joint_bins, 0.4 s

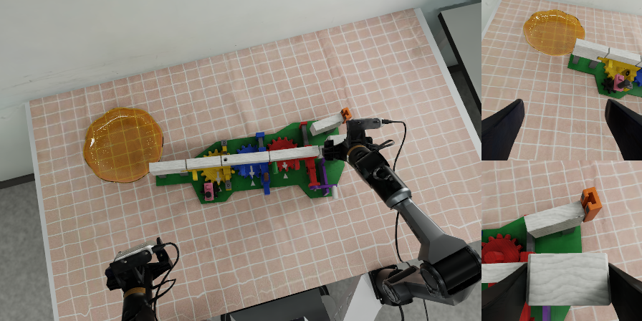R joints 12 92 -65 -19 39 34, 397 -263 156, 49 -10 -87, -19 -98 0, 76. L joints 19 50 -46 -21 47 19, 256 313 251, 71 -3 -71, 6 -99 11, 89. Camera 167 97 1180, 25 -7 -97, -27 -96 0

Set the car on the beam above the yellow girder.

128 128 128 128 128 128 86 128 128 128 128 128 128 226
